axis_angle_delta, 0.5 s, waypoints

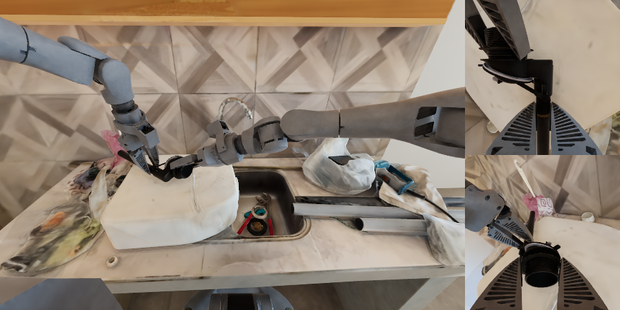R 313 201 200, 31 81 -49, 69 -55 -47, 73. L 328 322 178, 20 -2 -98, -80 58 -18, 26. Base. Camera -235 25 560, 86 0 -50, 0 -100 0

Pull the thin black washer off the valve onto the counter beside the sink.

right position: -1.7 -2.2 0.0; rotation: 0.22 0.97 -0.10 0.3; gripper: 7.0
left position: 0.0 0.0 0.0; rotation: 0.35 -0.64 0.68 0.1; gripper: 0.0
base: 0.0 0.0 0.0
